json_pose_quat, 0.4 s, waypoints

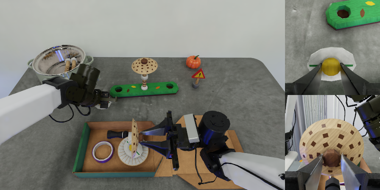R 274 -40 184, 0 100 0, 100 0 -2, 26. L 469 130 99, 52 -9 -85, -11 -99 4, 26. Camera 73 -34 605, 65 0 -76, 0 -100 0
{"right": {"position": [0.274, -0.040, 0.184], "rotation": [0.504, -0.505, -0.497, -0.493], "gripper": 0.026}, "left": {"position": [0.469, 0.130, 0.099], "rotation": [0.032, 0.961, -0.047, 0.271], "gripper": 0.026}}

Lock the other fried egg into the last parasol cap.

{"right": {"gripper": 0.000}, "left": {"position": [0.411, 0.118, 0.122], "rotation": [0.193, 0.887, -0.201, 0.368], "gripper": 0.000}}
